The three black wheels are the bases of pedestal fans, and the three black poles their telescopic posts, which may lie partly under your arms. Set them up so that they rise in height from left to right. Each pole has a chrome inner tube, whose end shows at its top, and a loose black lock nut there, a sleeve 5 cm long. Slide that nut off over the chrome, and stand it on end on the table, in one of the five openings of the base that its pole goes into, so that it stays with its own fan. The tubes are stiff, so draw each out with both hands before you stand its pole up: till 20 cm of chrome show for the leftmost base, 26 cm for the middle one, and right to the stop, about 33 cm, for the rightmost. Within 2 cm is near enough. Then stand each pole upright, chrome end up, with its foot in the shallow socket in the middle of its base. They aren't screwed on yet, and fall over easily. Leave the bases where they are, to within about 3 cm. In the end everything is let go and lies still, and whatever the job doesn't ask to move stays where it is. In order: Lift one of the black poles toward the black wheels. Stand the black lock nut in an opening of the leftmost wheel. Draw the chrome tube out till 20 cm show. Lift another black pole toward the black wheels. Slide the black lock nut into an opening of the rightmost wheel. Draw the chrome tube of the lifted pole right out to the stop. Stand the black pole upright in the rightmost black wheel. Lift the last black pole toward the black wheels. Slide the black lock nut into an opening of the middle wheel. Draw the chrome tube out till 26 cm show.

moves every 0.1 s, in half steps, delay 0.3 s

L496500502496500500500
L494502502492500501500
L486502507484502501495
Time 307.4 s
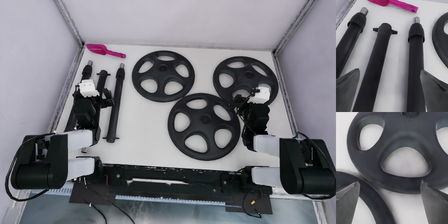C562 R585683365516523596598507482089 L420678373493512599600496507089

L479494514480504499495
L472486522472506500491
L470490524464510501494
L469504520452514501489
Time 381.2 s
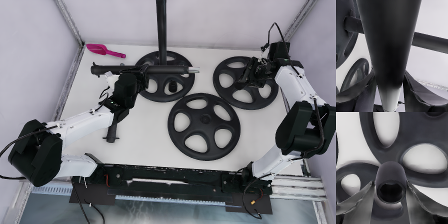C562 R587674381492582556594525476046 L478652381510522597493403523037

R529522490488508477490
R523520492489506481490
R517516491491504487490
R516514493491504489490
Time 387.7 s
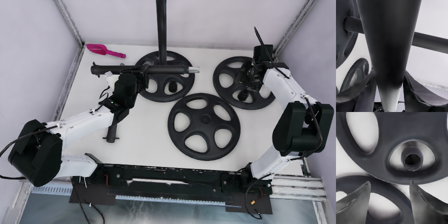C562 R583676379512583555589515458057 L478652381510522597493403522037

R421422484541532545500
R425420483541532545500
R430422481541534543500
R434424481539536543500
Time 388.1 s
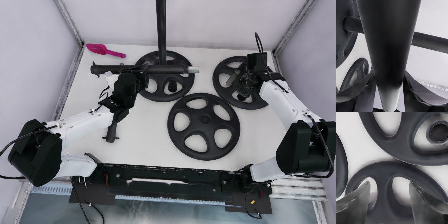C562 R570670374506576565579537451057 L478652381510522597493403522037

R435424483539536541500
R439424482539538543500
R439426484539538543500
R441428484539540543500
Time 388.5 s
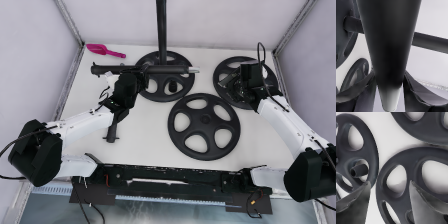C562 R558662369502565576564558449057 L478652381510522597493403522037

R441430490539540543500
R441432492539542543500
R446438498537542541500
R454444501535540540500
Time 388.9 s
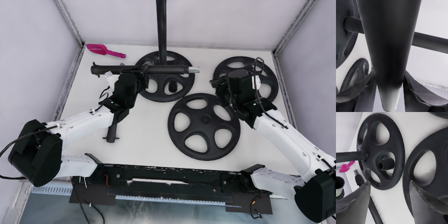C562 R545654364501553585546575453057 L478652381510522597493403522037

R471452508531536534500
R481466511524532528500
R485474511520528523500
R485476509517524519500
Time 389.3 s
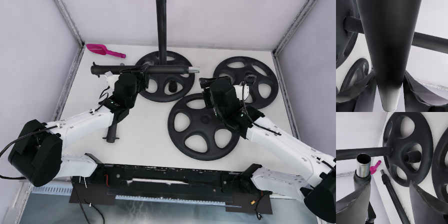C562 R534648362504540592527588461057 L478652381510522597493403522037

R486478507515520517500
R495478508513516513500
R497476508513514511500
R494478506511512511500
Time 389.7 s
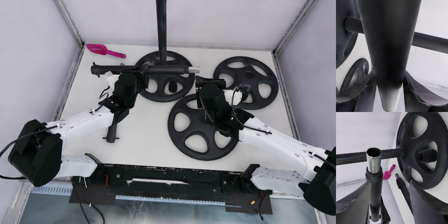C562 R530647362510534594516592465057 L478652381510522597493403522037

R488480505511510509500
R486482505511510509500
R490480507509510509500
R496480506507508508500
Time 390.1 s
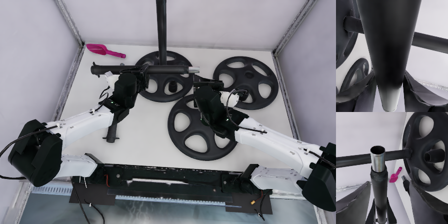C562 R529646362512531594511594468057 L478652381510522597493403522037

R502478506506508506500
R502476506506506506500
R500476506506504504500
R500478506504504504500
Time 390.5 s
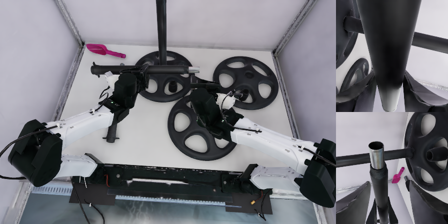C562 R527646362514530595509595469057 L478652381510522597493403522037

R500480506
R500484504
R502494502
R502504500
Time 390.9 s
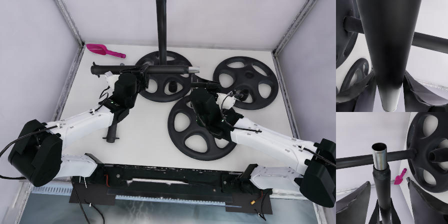C562 R527644363515528595507595471057 L478652381510522597493403522037

R500506500
R500506500
R500504498
R502502498
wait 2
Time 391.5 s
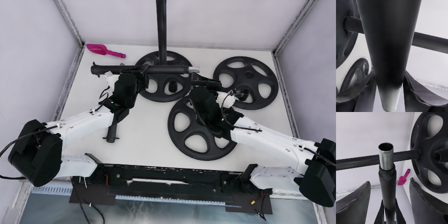C562 R527643363515527595506596472057 L478652381510522597493403522037

hold
hold
hold
hold
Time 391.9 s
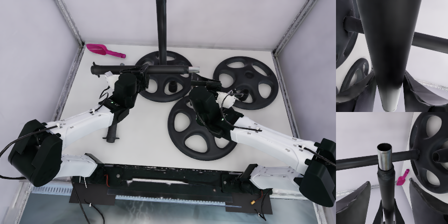C562 R527643363515528595507595471057 L478652381510522597493403522037

hold
R499500516500498502500
R500502530500496500500
R500504552500494502500
R497508564500490500500
R491508565502488500500
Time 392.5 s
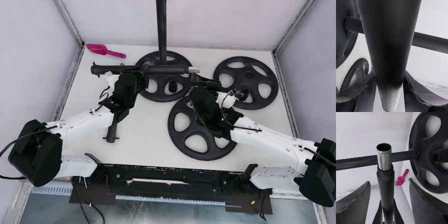C562 R527643363515528595506595471057 L478652381510522597493403522037

R486504553502486500500
R483496535504486502500
R484494531504488502500
R488494529504490502500
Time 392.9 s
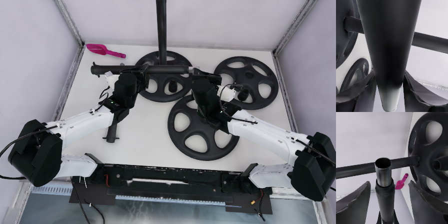C562 R529646372515530594507595469057 L479652381510522597493403522037

R490498531504492502500
R492500531504494502500
R494500529504494502500
R494498529504494502500
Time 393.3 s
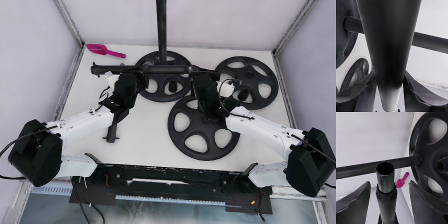C562 R528646375513529595508595469057 L479652381510522597493403522037

R494496529504494502500
R494496523504494502500
R493496517504494502500
R493496511504494502500
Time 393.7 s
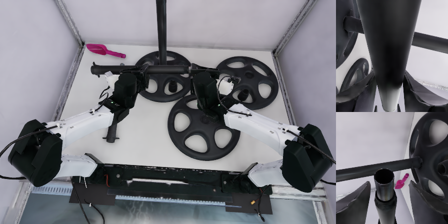C562 R528647378512530595508595469057 L479652381510522597493403522037

R495496510504494502500
R495496510502494502500
R497496510
R497498508
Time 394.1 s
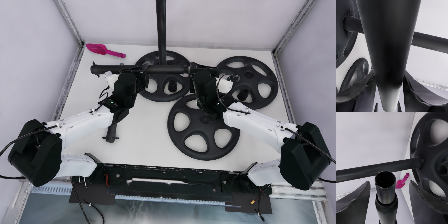C562 R528647379511529595508595470057 L479652381510522597493403522037

R496498504
R496498502
hold
hold
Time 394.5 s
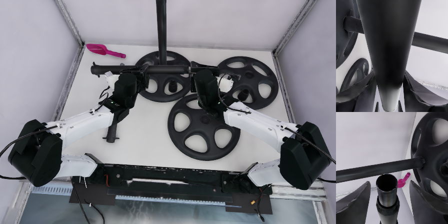C562 R528647380509529595508595470057 L479652381510522597493403522037

hold
hold
R502502500500502498460
R502502500500502498460
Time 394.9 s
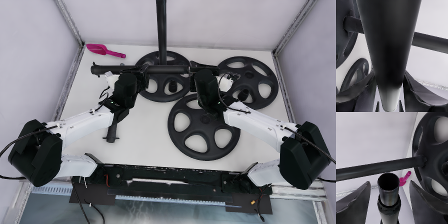C562 R527646380508528596508595471057 L479652381510522597493403522037

R502502500500502498460
R502504498500502498476
R502504498500502498476
R502504498498502498476
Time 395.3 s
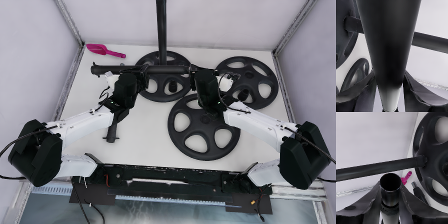C562 R527646381508528596507596471025 L479652381510522597493403523037

R514504497 L496500500
R526502496 L494500500
R556502494 L490500501
R584500492 L484502501
R586500492 L484502501
R602498491500506494490 L474504502
R606498492500506494490 L466504502
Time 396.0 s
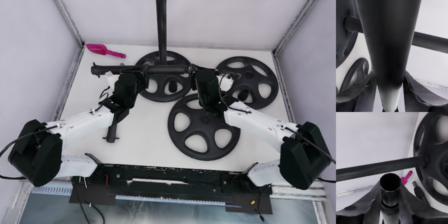C562 R529645381506528596506596471024 L480652380512522597493403523037

R604504490498506494490 L462508503498494504490
R610500490500508494490 L454508505500492504490
R612502490498508494490 L448510506498490504490
R603506488498508494490 L450514506498490504490
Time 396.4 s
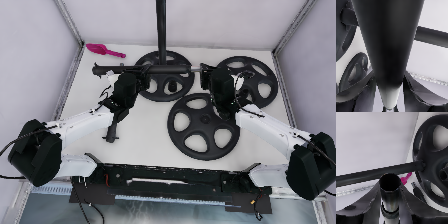C562 R540644380505528596506596472024 L481651380516521596492403523037

R607508488498508494490 L448518504498490504490
R609510486496508494490 L446520502496490504490
R601512487496508494490 L446524502496490504490
R605510484496508494490 L446524502496488504490
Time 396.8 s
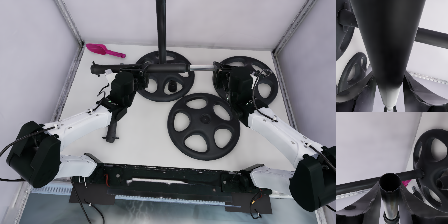C562 R552642380505527596506596473024 L479649380517520597493403521037

R607512484496508494490 L446524502496488504490
R599514485496508494490 L448526502496488504490
R597512483496508496490 L446526502496488504490
R587512484496508496490 L446526502496488504490
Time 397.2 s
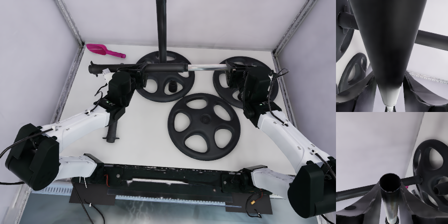C562 R565641379504527596506596473024 L477649380517520597493403521037

R583510484496508496490 L448524504496488504490
R575510484496510496490 L450524504496488504490
R557510486496508496490 L452522503496486504490
R549508486496508496490 L452522501496486504490
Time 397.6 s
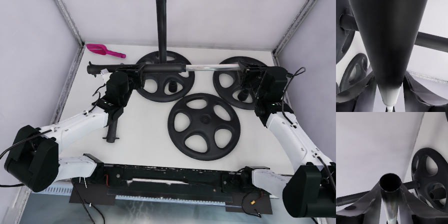C562 R576641379504527596506596473024 L475650380518520596493403522037

R547508487496508496490 L452522501496486504490
R547506489496508496490 L450522502496486502490
R545506489496508494490 L450524504496486502490
R545504489498508494490 L450524504496484504490
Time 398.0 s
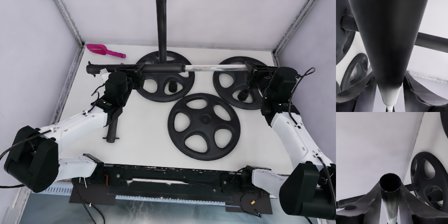C562 R580641378504527596505596472024 L475650380518520596493403522037

R543504491498508494490 L450522506496484504490
R545502491498508494490 L450520506498484504490
R538502493498508494490 L450520506498484504490
R532502494498508494490 L450520506498484502490
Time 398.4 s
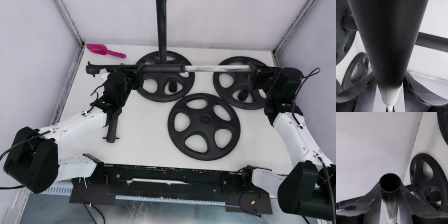C562 R584641378504528596505596472024 L475650380519521596494403522037

R528500496498508494490 L450520506498482502490
R528500496498508494490 L454518505498484502490
R528498496500510496490 L465514509498484504490
R528498496500510496490 L471510510498486504490
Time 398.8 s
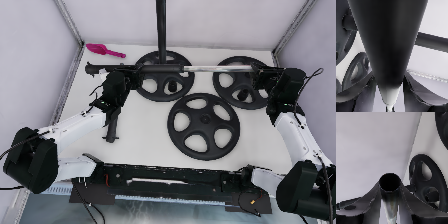C562 R585642377504529596505596471024 L473651380519521596493403522037

R526496496500510496490 L479506510498488502490
R522494498500508496490 L482504507500488502490
R520494499500508496490 L484504505500490502490
R516496499502508496490 L488504505500492502490
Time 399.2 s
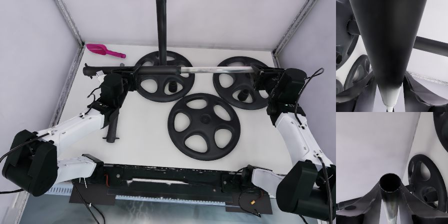C562 R586642377504529596505595471024 L471652380517521596493403523037

R514498499502508496490 L492504503500494502490
R512498499502506498490 L496502502
R510496499502506498490
R510496499502506498490
